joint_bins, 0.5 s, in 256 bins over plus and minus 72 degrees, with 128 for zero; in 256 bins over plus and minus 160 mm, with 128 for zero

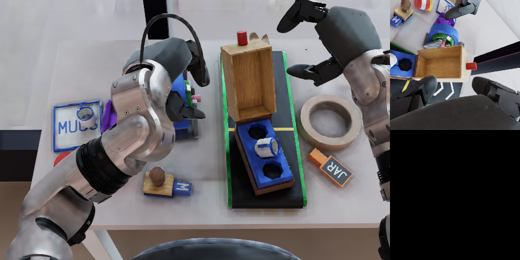R joints -43 -38 16 23 -16 -6 9, 414 -118 206, 28 66 -69, 77 28 58, 48, tips -13 48 128, -15 106 126, -47 34 57. L joints -53 22 -39 -10 41 70 -45, 344 10 181, -7 -69 -72, 99 -11 2, 45, tips 28 50 121, 31 103 127, 51 33 44. Camera -14 10 694, 51 1 -86, 3 -100 0

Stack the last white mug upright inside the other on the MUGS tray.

168 131 120 119 151 124 134 119 128 128 128 128 128 128 128 128 128 128 128 128 128 128 128 128 138 128 128 128 128 128 128 128 128 128
